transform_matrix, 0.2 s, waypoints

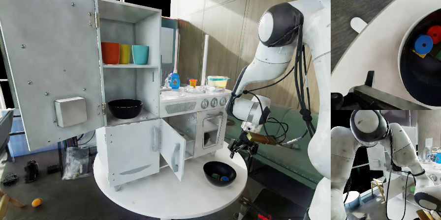R 359 -324 140, 10 18 -98, 58 79 20, 88. Camera 55 485 629, 71 -64 -29, -67 -75 3
matrix: -0.809 0.579 0.104 0.359 0.588 0.790 0.175 -0.324 0.020 0.203 -0.979 0.140; gripper: 0.088

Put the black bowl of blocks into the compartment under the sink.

matrix: -0.813 0.570 0.120 0.367 0.583 0.795 0.169 -0.330 0.001 0.207 -0.978 0.118
